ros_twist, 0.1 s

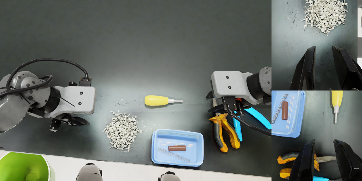R 276 -164 82, -9 57 -82, 99 15 -1, 26. L 225 109 69, -3 -51 -86, -100 1 3, 24. Camera 86 -12 633, 35 3 -94, 9 -100 0

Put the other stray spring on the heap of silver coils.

right_twist: {linear: {x: 0.000, y: 0.000, z: 0.000}, angular: {x: 0.00, y: 0.00, z: 0.00}}
right_gripper: {position: 0.027}
left_twist: {linear: {x: 0.013, y: 0.067, z: 0.014}, angular: {x: -0.09, y: 0.01, z: 0.01}}
left_gripper: {position: 0.029}
